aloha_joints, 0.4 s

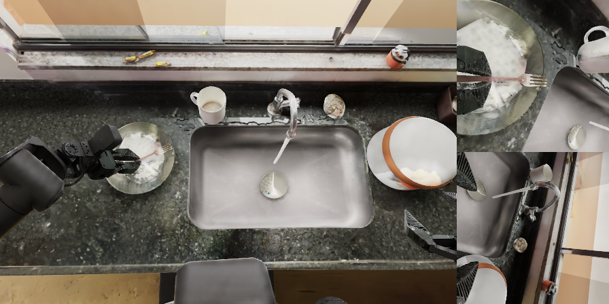R joints 65 -46 -120 -135 -84 74 43, 264 -437 412, 74 32 -59, 39 -92 -1, 95. L joints 91 98 97 -125 61 54 -35, 420 237 180, 24 -49 -84, -89 -45 1, 8. Camera 151 4 1118, 30 -4 -95, -2 -100 3
[1.589, 1.718, 1.685, -2.176, 1.071, 0.936, -0.605, 0.08, 1.127, -0.805, -2.090, -2.357, -1.474, 1.287, 0.750, 1.00]

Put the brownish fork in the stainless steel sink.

[1.560, 1.850, 1.756, -2.219, 1.431, 1.097, -0.222, 0.00, 1.127, -0.805, -2.090, -2.357, -1.474, 1.287, 0.750, 1.00]
